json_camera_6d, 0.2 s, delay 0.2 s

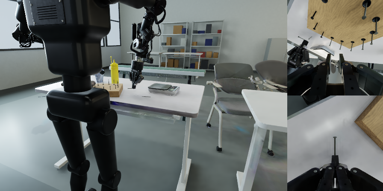R -61 -56 1038, -17 93 32, -65 -35 67, 1. L -278 -155 1100, 75 57 34, -41 -1 91, 20. Camera 339, 0 -95 -31
{"right": {"position": [-0.061, -0.056, 1.038], "rotation": [-0.738, 0.096, -0.667, -0.652, -0.352, 0.671], "gripper": 0.001}, "left": {"position": [-0.278, -0.155, 1.100], "rotation": [-0.521, 0.822, -0.231, -0.413, -0.005, 0.911], "gripper": 0.020}}

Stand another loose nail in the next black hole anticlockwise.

{"right": {"position": [-0.073, -0.070, 1.038], "rotation": [-0.890, -0.395, -0.226, -0.049, -0.411, 0.910], "gripper": 0.000}, "left": {"position": [-0.213, -0.169, 1.090], "rotation": [-0.278, 0.788, -0.550, -0.500, 0.370, 0.783], "gripper": 0.020}}
